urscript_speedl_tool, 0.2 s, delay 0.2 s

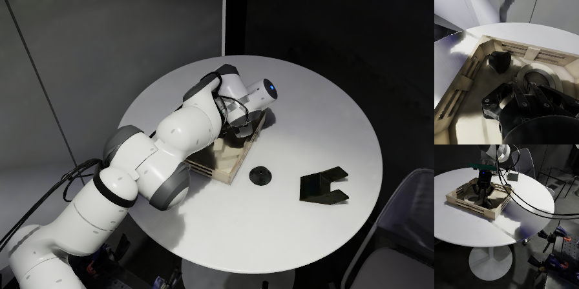R -57 1203 966, -64 76 12, 18 0 98, 22. Camera 1220, 0 80 61, 100 0 0

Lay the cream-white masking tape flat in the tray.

speedl(in_tool([-0.004, -0.001, 0.000, 0.00, 0.00, 0.00]), a=5)
rq_move(254)
